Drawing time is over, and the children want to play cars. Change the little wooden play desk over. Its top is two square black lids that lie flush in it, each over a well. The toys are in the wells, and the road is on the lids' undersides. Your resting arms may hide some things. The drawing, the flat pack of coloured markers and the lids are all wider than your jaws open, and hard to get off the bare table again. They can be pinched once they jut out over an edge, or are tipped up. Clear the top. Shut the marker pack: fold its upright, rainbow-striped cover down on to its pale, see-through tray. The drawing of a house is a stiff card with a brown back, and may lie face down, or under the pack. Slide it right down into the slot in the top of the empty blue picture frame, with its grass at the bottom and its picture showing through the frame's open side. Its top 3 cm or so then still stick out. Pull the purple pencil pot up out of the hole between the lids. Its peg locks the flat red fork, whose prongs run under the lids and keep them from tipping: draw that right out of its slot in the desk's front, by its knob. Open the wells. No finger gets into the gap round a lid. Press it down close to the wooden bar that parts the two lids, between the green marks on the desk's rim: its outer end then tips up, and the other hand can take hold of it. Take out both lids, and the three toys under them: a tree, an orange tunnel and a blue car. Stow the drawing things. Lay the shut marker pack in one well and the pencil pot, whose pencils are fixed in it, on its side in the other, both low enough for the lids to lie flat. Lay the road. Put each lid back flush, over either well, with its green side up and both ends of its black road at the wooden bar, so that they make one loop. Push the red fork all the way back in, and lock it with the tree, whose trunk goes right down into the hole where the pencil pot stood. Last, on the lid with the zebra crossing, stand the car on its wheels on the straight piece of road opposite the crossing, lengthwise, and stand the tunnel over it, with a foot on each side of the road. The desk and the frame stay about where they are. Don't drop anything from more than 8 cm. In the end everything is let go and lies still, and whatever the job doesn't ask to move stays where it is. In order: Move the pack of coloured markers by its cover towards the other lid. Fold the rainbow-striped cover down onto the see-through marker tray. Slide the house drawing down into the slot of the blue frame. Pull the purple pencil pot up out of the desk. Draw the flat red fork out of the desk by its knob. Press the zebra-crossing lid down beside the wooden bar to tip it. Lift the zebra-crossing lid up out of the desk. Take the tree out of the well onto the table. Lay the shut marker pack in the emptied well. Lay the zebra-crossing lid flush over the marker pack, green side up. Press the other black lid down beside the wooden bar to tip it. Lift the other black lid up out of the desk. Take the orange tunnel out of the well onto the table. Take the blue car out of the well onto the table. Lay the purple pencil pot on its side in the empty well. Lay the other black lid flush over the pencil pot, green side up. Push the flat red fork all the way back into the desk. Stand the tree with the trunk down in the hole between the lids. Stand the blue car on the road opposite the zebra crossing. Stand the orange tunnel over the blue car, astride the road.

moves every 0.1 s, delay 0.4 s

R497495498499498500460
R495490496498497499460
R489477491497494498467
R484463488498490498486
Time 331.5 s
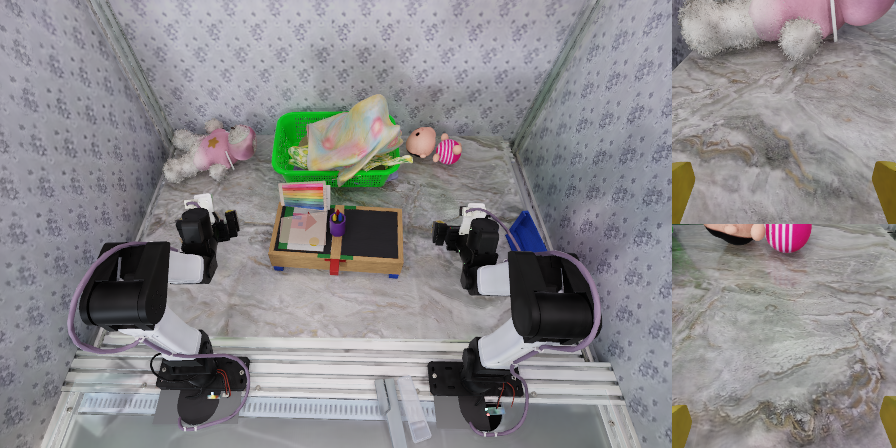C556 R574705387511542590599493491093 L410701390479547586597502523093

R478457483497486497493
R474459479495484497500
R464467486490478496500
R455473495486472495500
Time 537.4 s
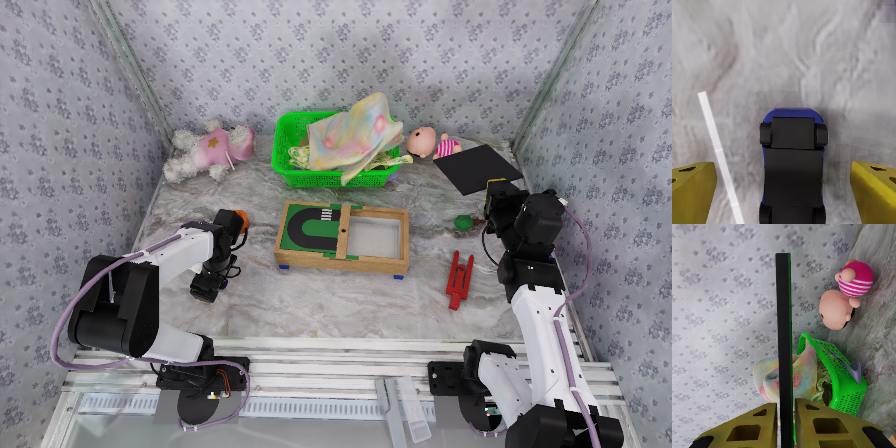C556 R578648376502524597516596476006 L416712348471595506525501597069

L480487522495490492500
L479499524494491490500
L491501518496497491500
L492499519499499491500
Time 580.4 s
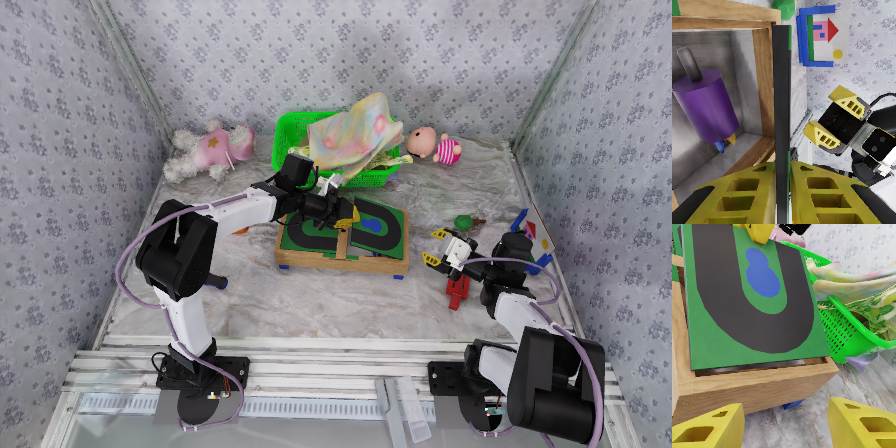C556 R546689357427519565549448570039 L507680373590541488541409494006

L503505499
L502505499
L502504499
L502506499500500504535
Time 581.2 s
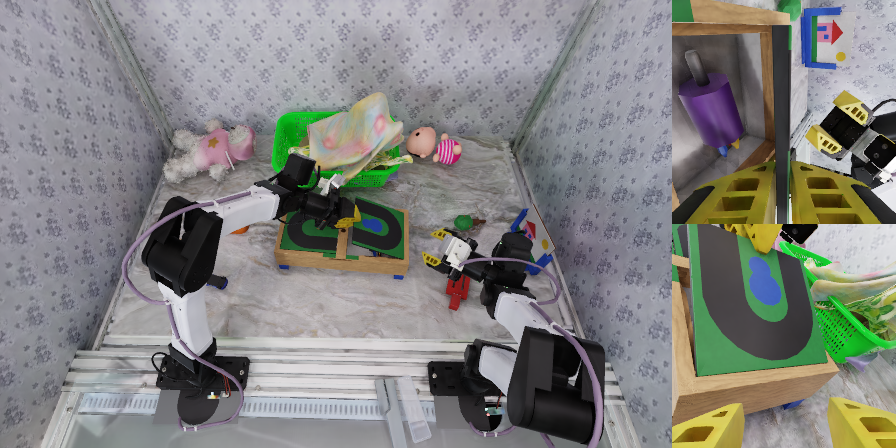C556 R546689357427519565549448570039 L507683374590542487542409498011

L499510496504502524500
L496514494503501526500
L494517494501501526500
L494514494501501521500
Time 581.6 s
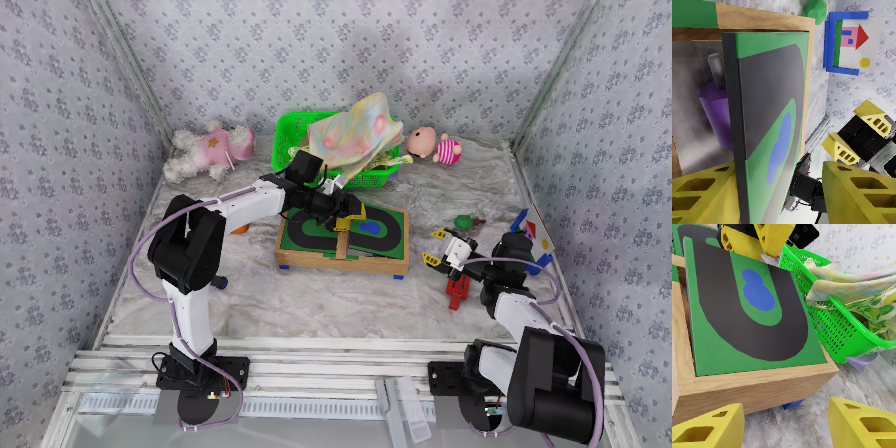C556 R546689357427519565549448570039 L509684375584553488554416498039

L493511494500501516500
L488508494500501511500
L486504496500501508500
L484501498501501506500
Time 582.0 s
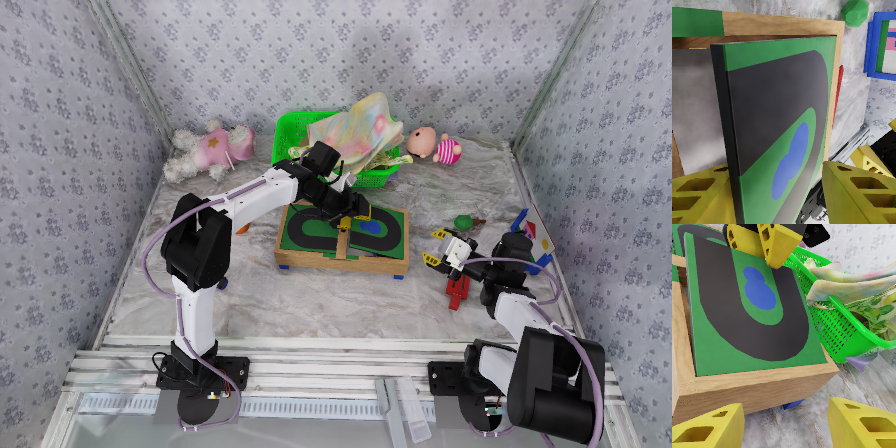C556 R546689357427519565549448570039 L511686375570571490571430495040

L482499501501501504500
L478492502502501503500
L474485503502501502500
L473480503
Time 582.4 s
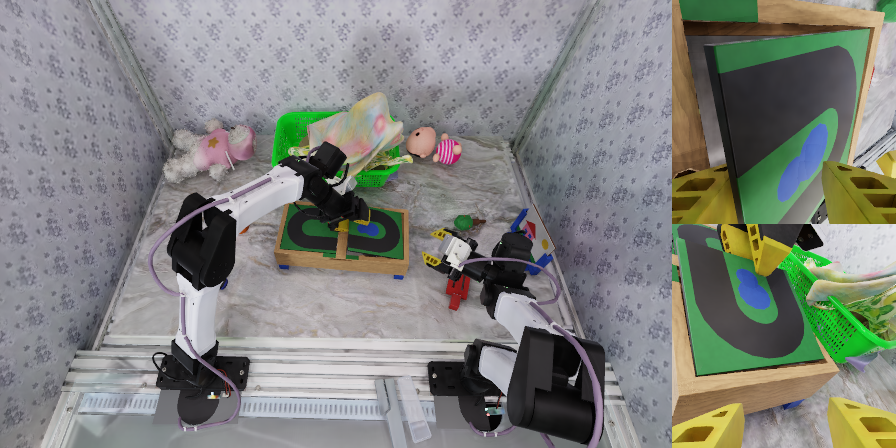C556 R546689357427519565549448570039 L509688374561579490579438496040

L477474501503501500500
L485473499504502499500
L490473498504502498500
L493475498505502497500
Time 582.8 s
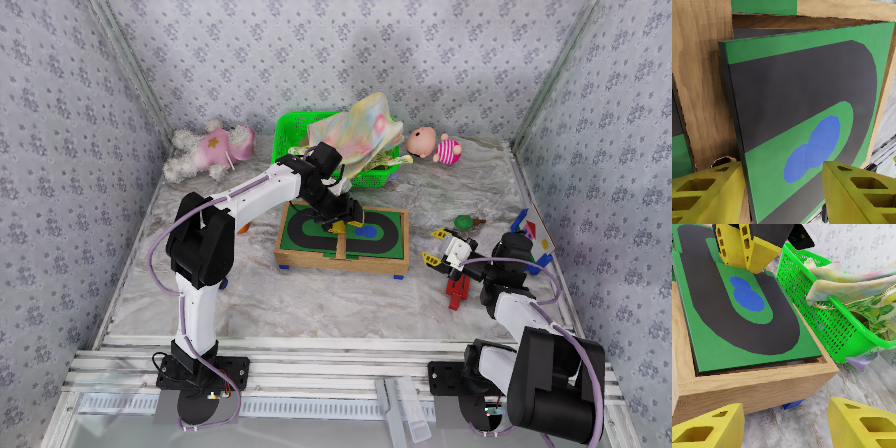C556 R546689357427519565549448570039 L504690374558581488581442496040

L494476499505501497500
L494476499504501497500
L494476499504501497500
L495479499504500497500
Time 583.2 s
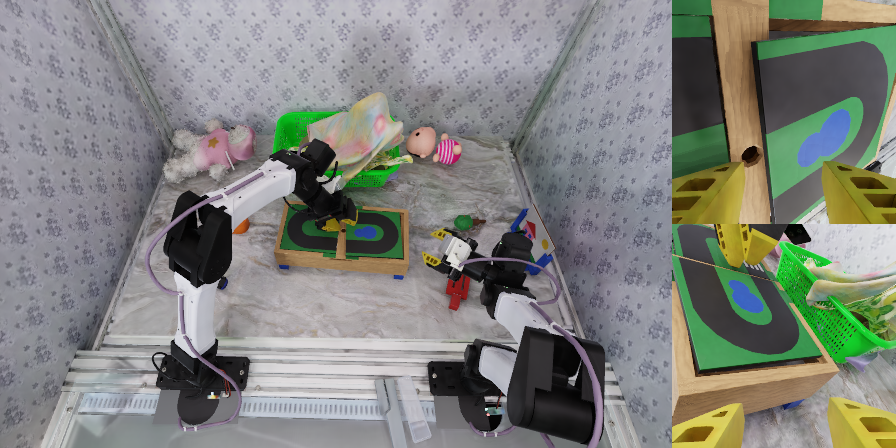C556 R546688357427519565549448570039 L501689375556582487582443496040

L498485500503500498500
L500494499
L501503499
L501505499
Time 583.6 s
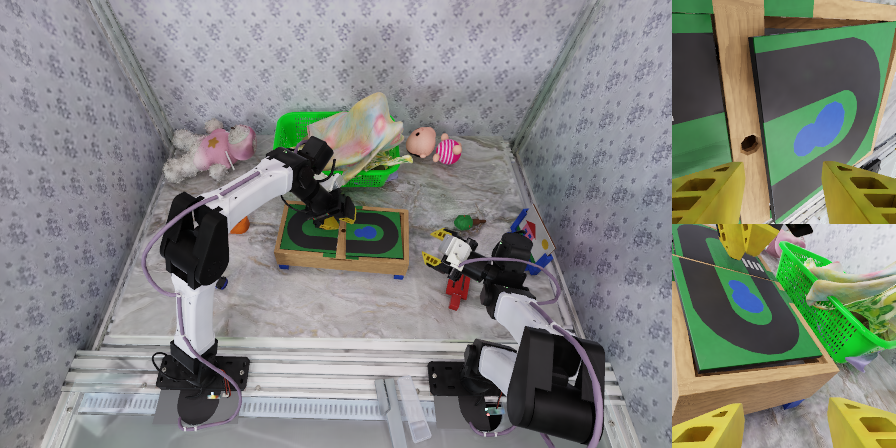C556 R546688357427519565549448570039 L500686374557582489582442495040

L501505500
L501504500
L501504500
L501504500
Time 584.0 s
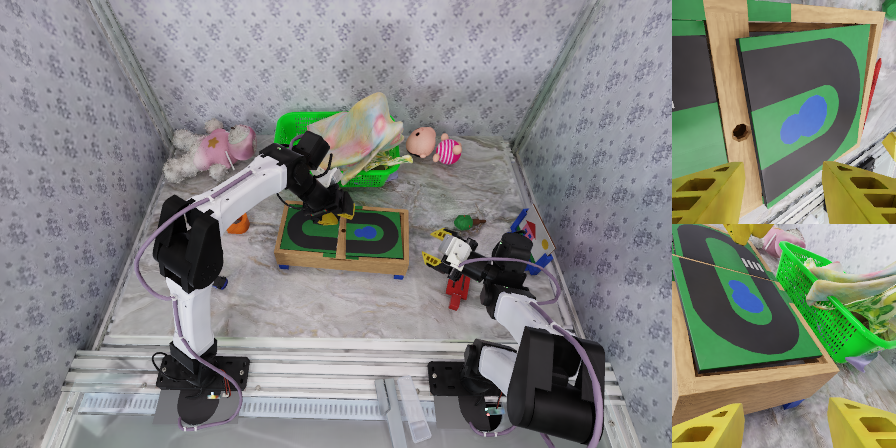C556 R546688357427519565549448570039 L499682374558581491581441493040

L501504500
L501504500
L501504500
L501504500
L501504500
L501504500
L501503500
L501503500
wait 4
L502501502500500503500
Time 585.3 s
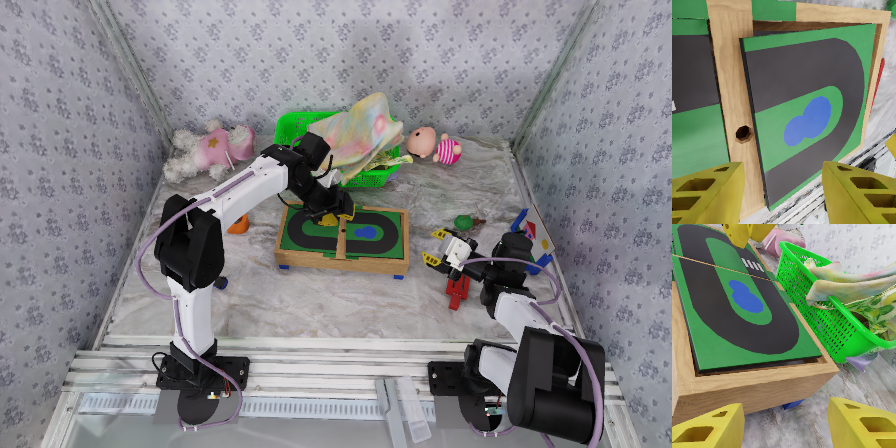C556 R546688357427519565549448570039 L499683374558581490581442494040

L503503504500500506500
L505507509501498514500
L505512509501497521500
L504516508501497526500
L500517505500496527500
L492517503499495524500
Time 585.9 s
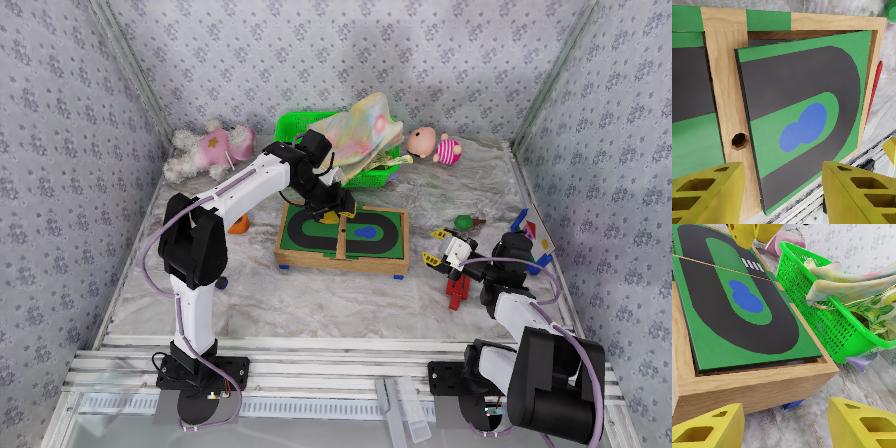C556 R546688357427519565549448570039 L500683377557582491582442493040

L487515500498495521500
L486513499498495519500
L488510498499496515500
L490510496499497511500
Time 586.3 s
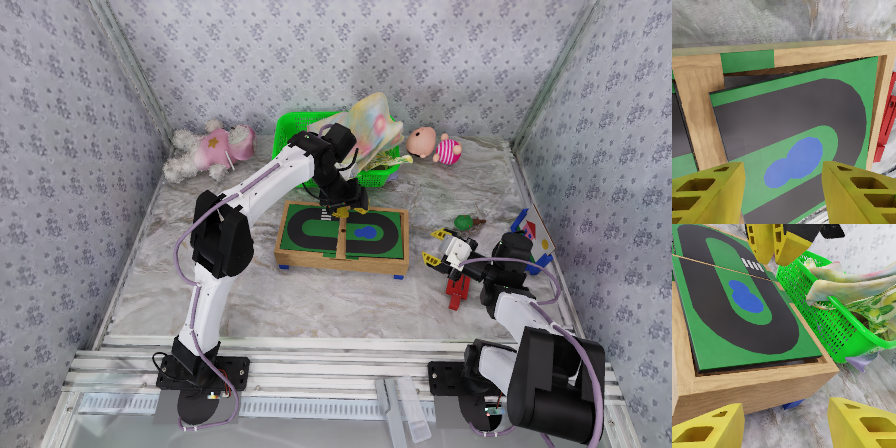C556 R546688357427519565549448570039 L508684381543590493589456491040

L490512494499497509500
L491513496500497507500
L492513496500497507500
L493513496500498506500
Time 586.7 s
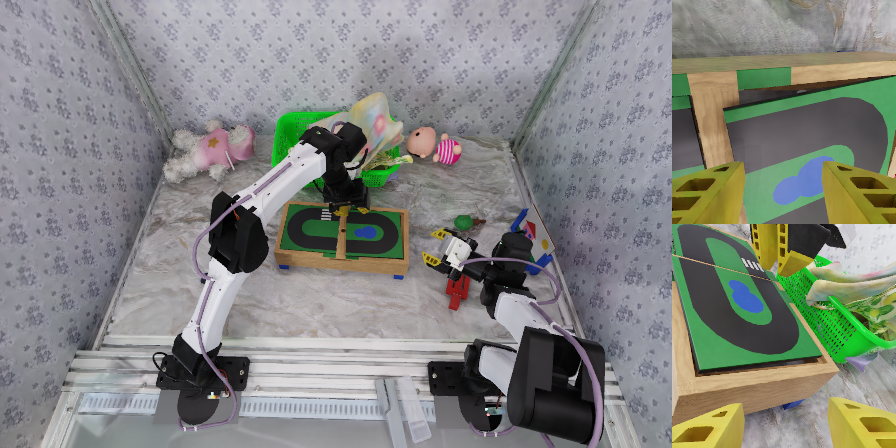C556 R546688357427519565549448570039 L507686382533594494594467493040

L495507500502498505500
L496506500502498504500
L496505500503498504500
L496505500502498504500
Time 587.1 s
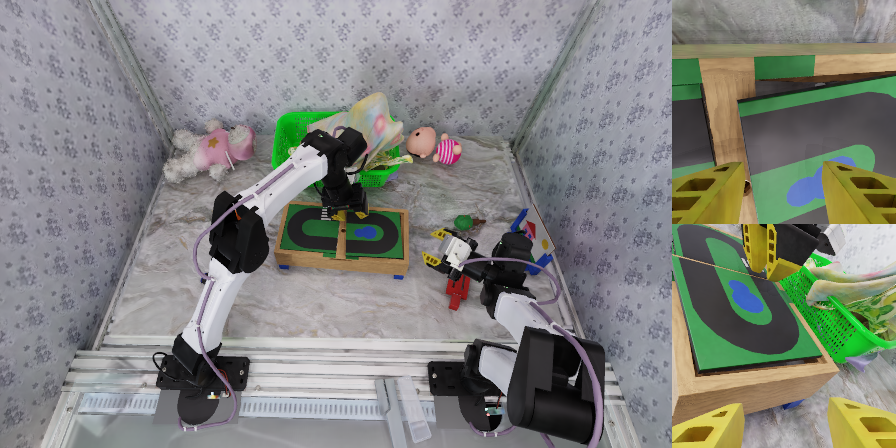C556 R546688357427519565549448570039 L506689381529595492595470494040

L496503500503498504500
L497500501503498503500
L497501501503498503500
L497499500503499503500
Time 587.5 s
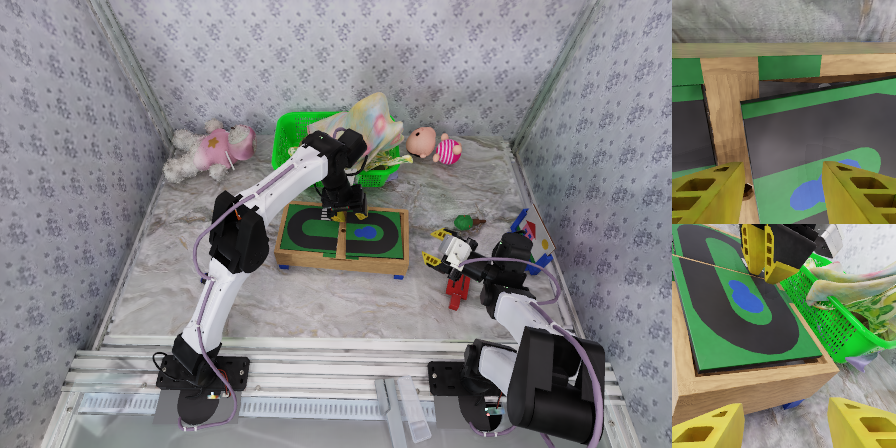C556 R546688357427519565549448570039 L505690381529595491596471495040

L498498500502499502500
L498498500
L498498500
L498498500
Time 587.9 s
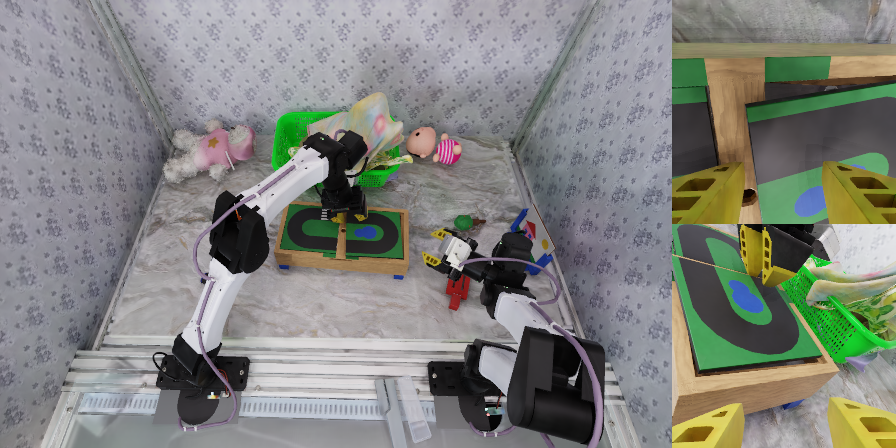C556 R546688357427519565549448570039 L505691381527596492596472495040

L498498500
L498498500
L499498500
L501497502
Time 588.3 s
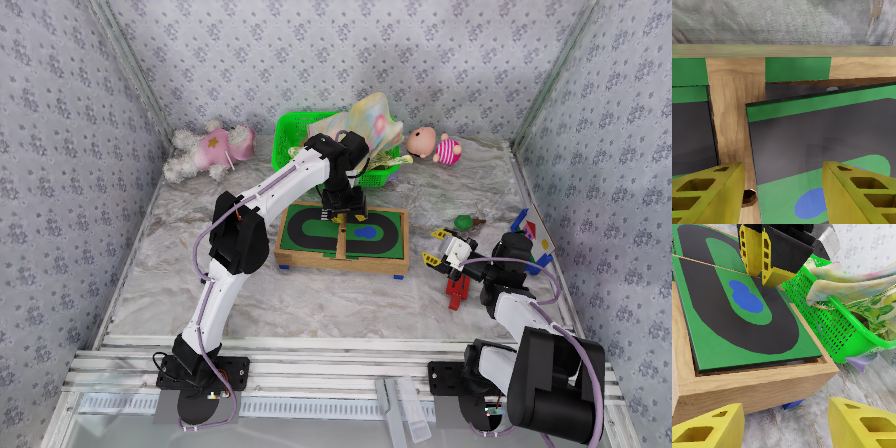C556 R546688357427519565549448570039 L505692381526596493596474495040

L502497502
L505497504
L507498504
L509500503
L509507501
L509512500496501502500
L508516499495501502500
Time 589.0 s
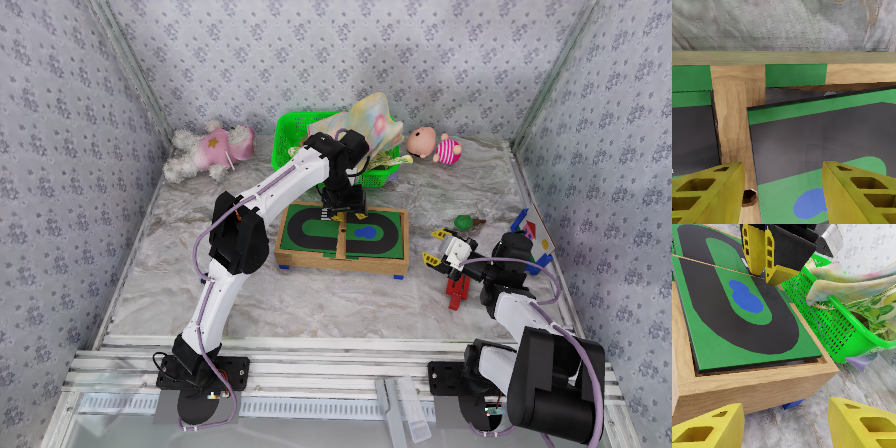C556 R546688357427519565549448570039 L505690382526596496596474495040

L507516499495501502500
L506514499495501502500
L506513499495501501500
L505513497495501501500
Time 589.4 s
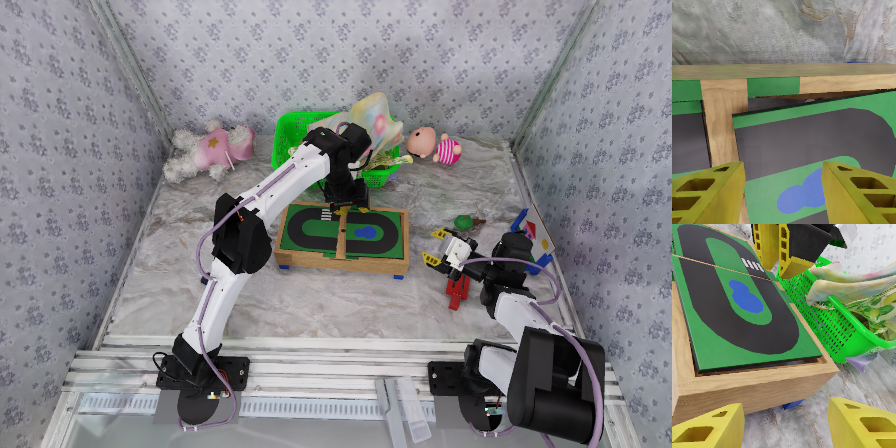C556 R546688357427519565549448570039 L507687384528596499596472495040

L503514495495501502500
L502513495495501502500
L498509494495500501500
L495505492496500501500
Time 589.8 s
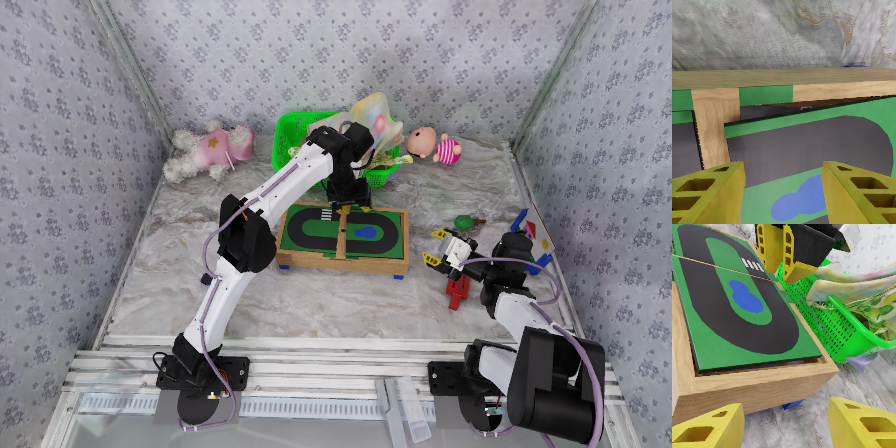C556 R546688357427519565549448570039 L509687385528596499596472494040

L492496489496500501500
L490481488
L491471490
L491470489
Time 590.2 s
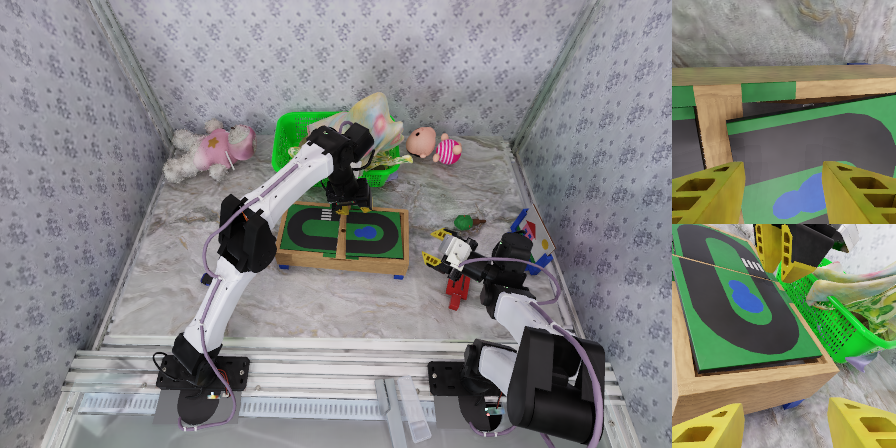C556 R546688357427519565549448570039 L508688384526596497596473495040

L493476492
L496482495
L498486498
L499486499
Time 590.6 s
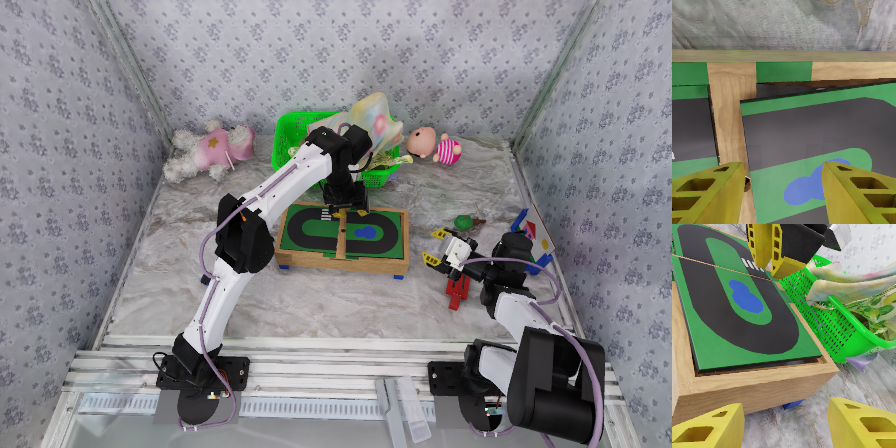C556 R546688357427519565549448570039 L506687381525597495597475495040

L499487500
L499488500
L500491499
L500492498
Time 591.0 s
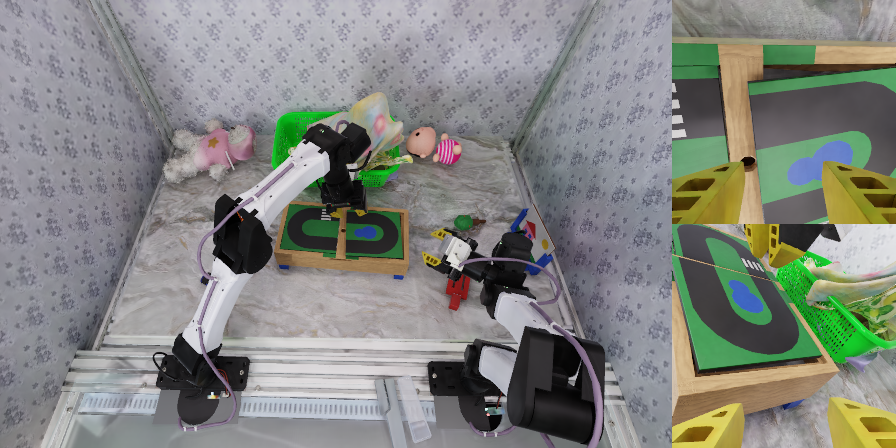C556 R546688357427519565549448570039 L505685380524597494597476496040

L500495498
L500496499
L501498500
hold
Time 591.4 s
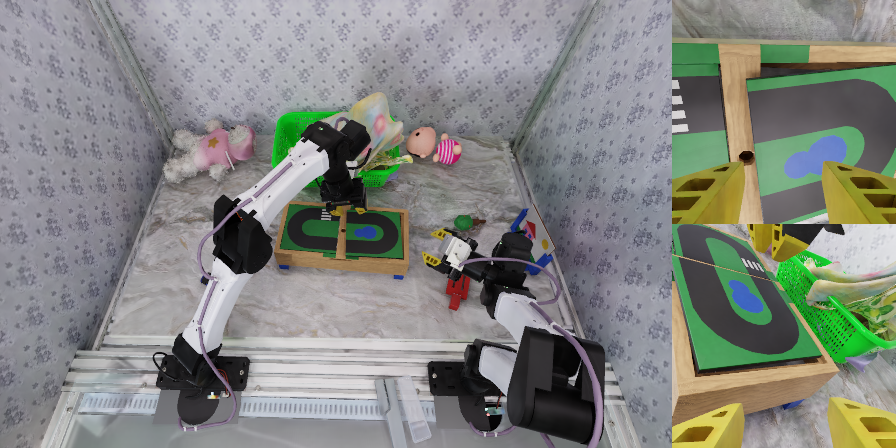C556 R546688357427519565549448570040 L505683380525597495597475495040

hold
hold
L501504501
L500509502
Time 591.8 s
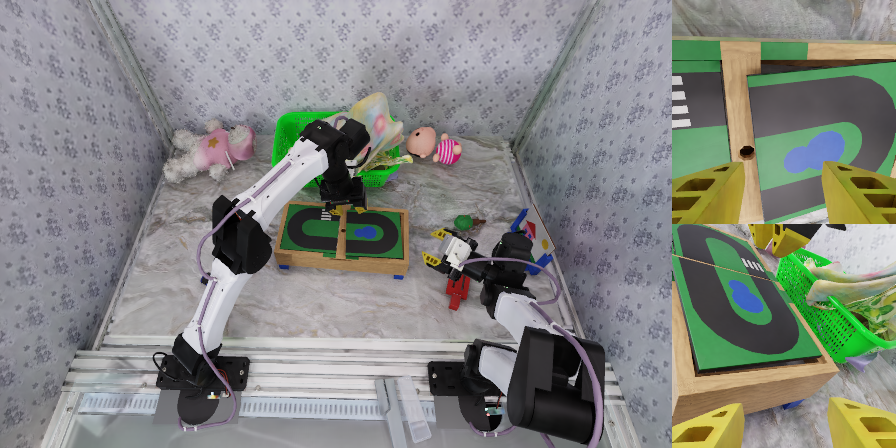C556 R546688357427519565549448570040 L504682380525597495597475495040

L500517503
L500525504
L503525506
L505521507
L505516508502501498500
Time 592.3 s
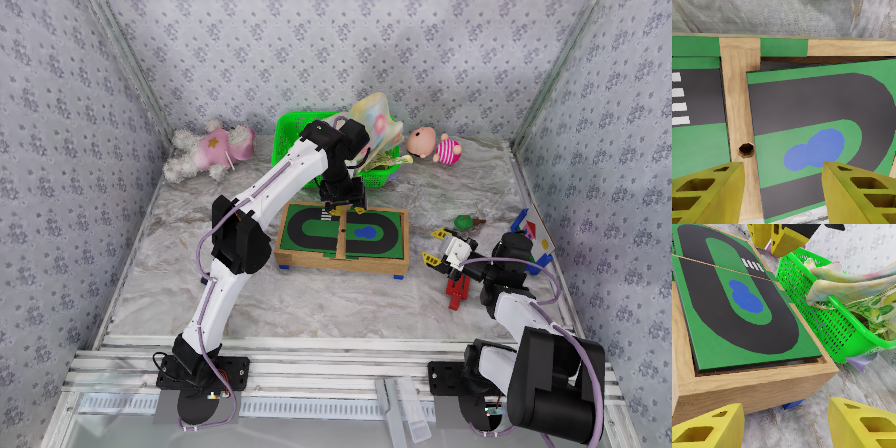C556 R546688357427519565549448570040 L504682379525597494597475496040

L505513507503501498500
L505510506502501498500
L505510504
L507508505
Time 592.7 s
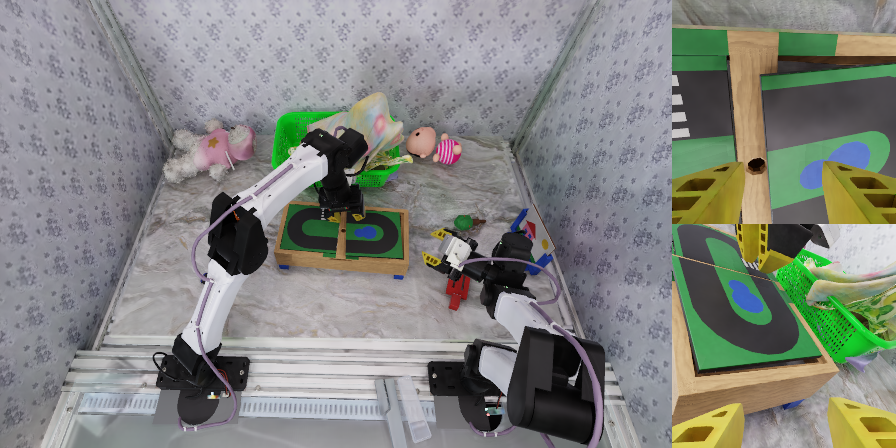C556 R546688357427519565549448570040 L503688379523597492597476497040

L508509505
L509509506
L511509507
L512512507
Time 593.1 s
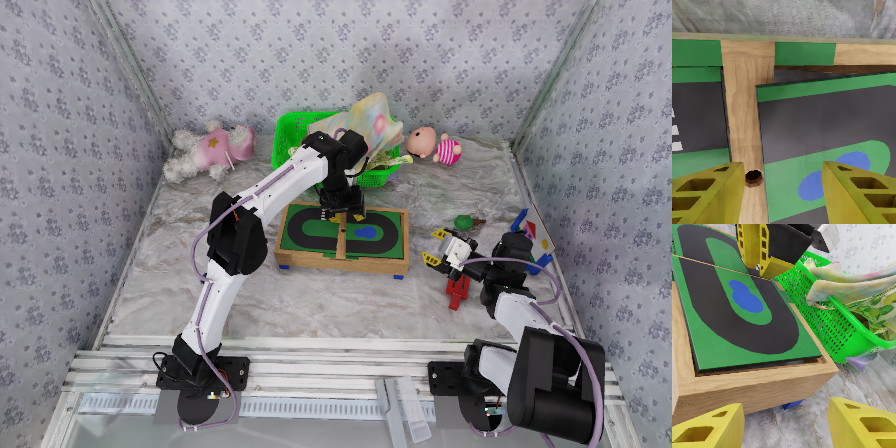C556 R546688357427519565549448570040 L504689379525597493597475496040

L511518505
L510525504497501503500
L509530502495501504500
L507532500494500505500
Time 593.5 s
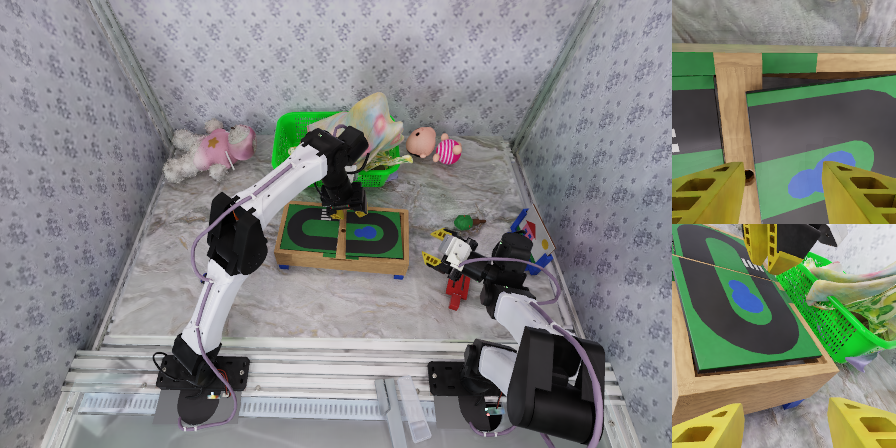C556 R546688357427519565549448570040 L505686381528596496596472495040

L507530499494500505500
L506528498495500505500
L505528497495501505500
L504529496495501505500
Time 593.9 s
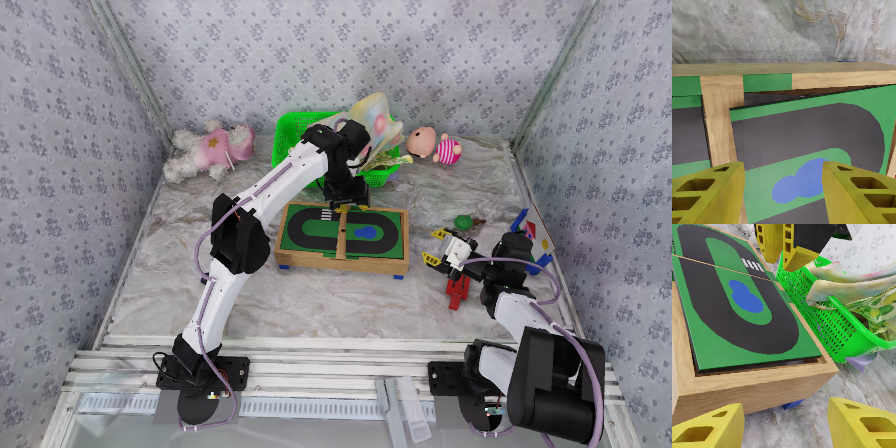C556 R546688357427519565549448570040 L507684384530595499595470495040

L504529496495501505500
L504529497495500505500
L505529497495500505500
L504526497495501504500
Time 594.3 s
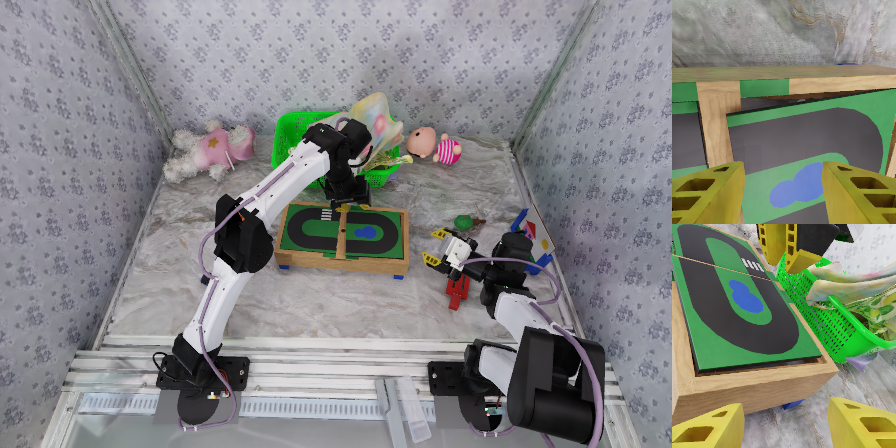C556 R546688357427519565549448570040 L508684384530595499595470495040

L503518497497500503500
L501507498
L501506498
L501506499
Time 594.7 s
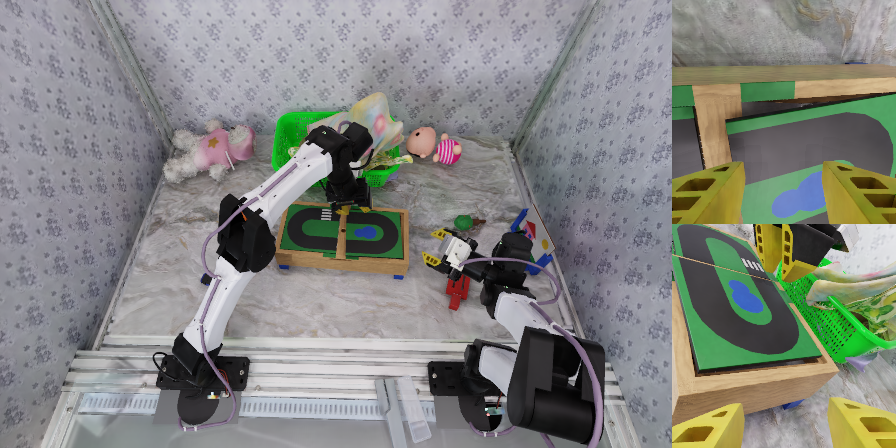C556 R546688357427519565549448570040 L508688384528596496596472495040

L500506499
L500506499
L500504499
L499501498
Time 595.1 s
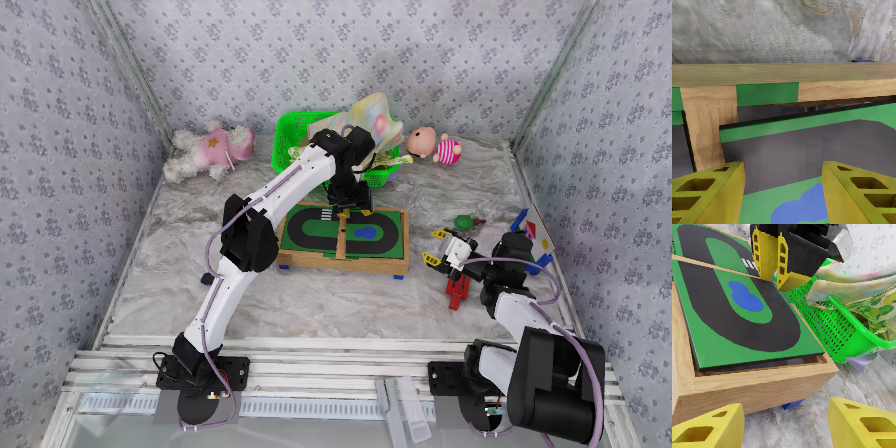C556 R546688357427519565549448570040 L509690384527596495596473496040

L497497497
L495493497
L490493494
L485493492
L484493491
L483493490
L483493492
L484496493
L484498493498500502500
L485501494497500502500
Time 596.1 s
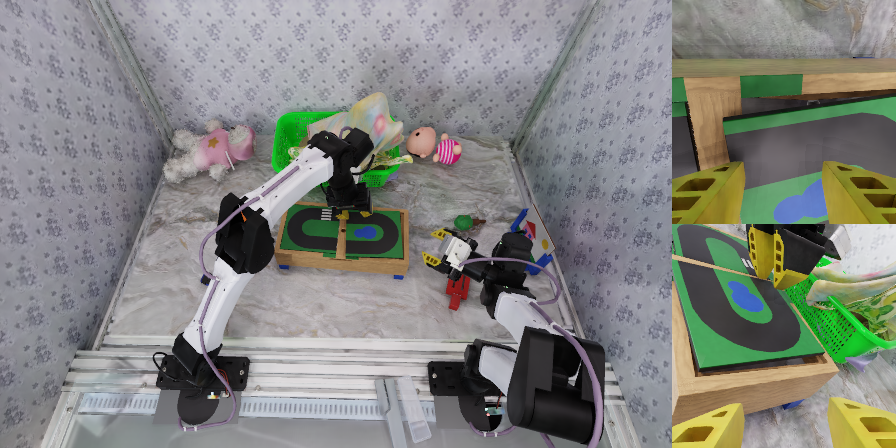C556 R546688357427519565549448570040 L508690383527596496596472495040

L485504494497500503500
L485505494497500503500
L485506494496500503500
L485507494496500504500
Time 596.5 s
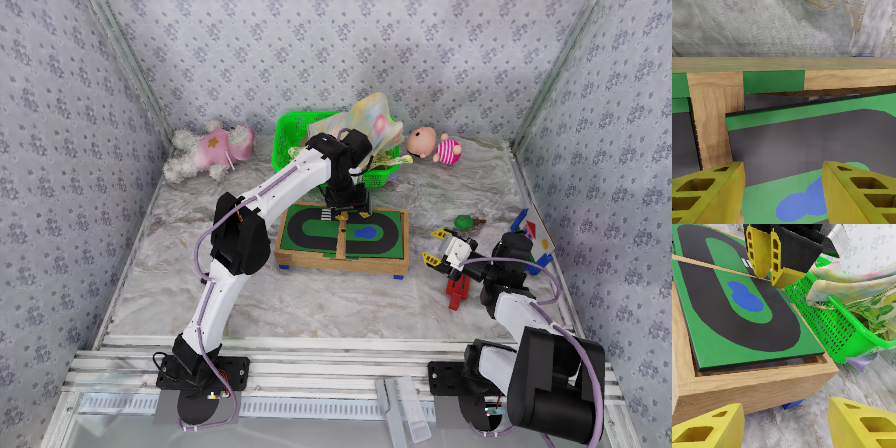C556 R546688357427519565549448570040 L508690382529596497596471495040

L485507494496500504500
L485507494496500504500
L485507494496500504500
L485507494495500504500
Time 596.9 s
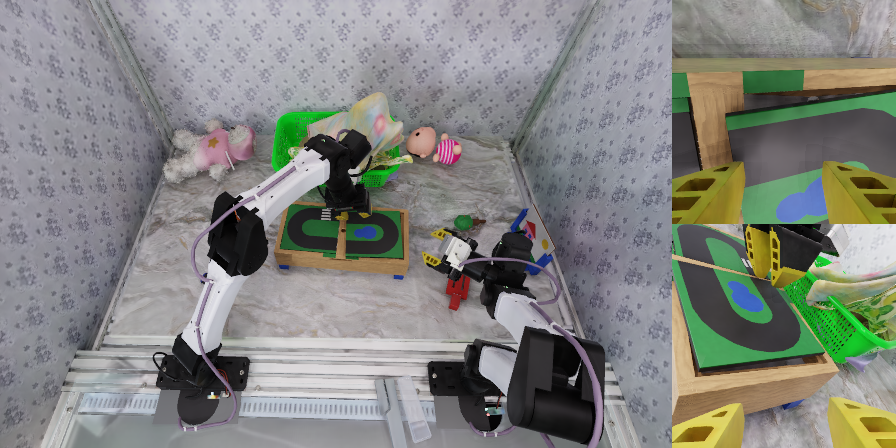C556 R546688357427519565549448570040 L508690382529596498595471495040

L485507494495500504500
L485507494495500504500
L485507494495500504500
L485507494495500504500
